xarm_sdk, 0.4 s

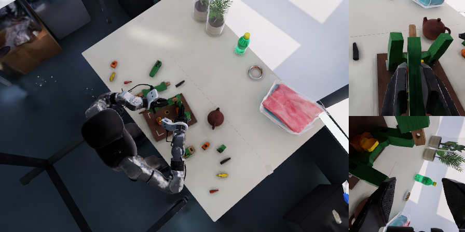R 327 -51 167, 63 64 -44, 22 39 89, 58. L 299 42 125, 82 -42 -38, -38 -91 20, 14. Camera 107 -282 1257, 15 21 -97, 79 -61 -1
right.set_servo_cartesian([327.0, -51.0, 167.0, 116.3, 5.8, 138.7])
right.set_gripper_position(603)
left.set_servo_cartesian([299.1, 42.2, 124.8, 152.5, -64.4, 2.6])
left.set_gripper_position(146)

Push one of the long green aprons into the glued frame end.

right.set_servo_cartesian([333.0, -77.6, 138.7, 129.0, -22.2, 127.7])
right.set_gripper_position(612)
left.set_servo_cartesian([283.2, 47.8, 61.0, 179.3, -53.0, -10.4])
left.set_gripper_position(0)
